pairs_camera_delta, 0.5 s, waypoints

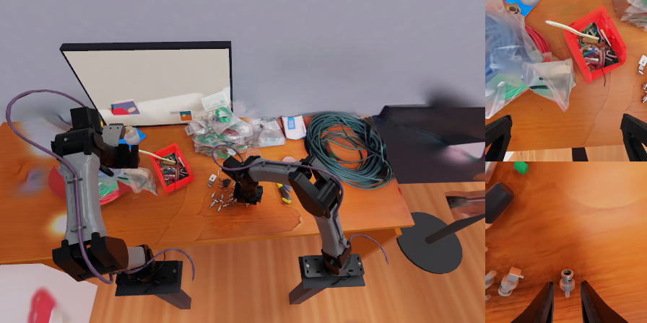R 19 159 1043, -1 56 83, 99 13 -8, 22. L -370 -4 816, -3 14 99, 100 -3 3, 90. Camera 977, 1 -56 -83

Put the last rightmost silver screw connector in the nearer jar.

R: position x=-1 y=+4 z=+5 rotation rx=-0.3 ry=+0.2 rz=-0.4 grip=+1 | L: position x=+0 y=+0 z=+0
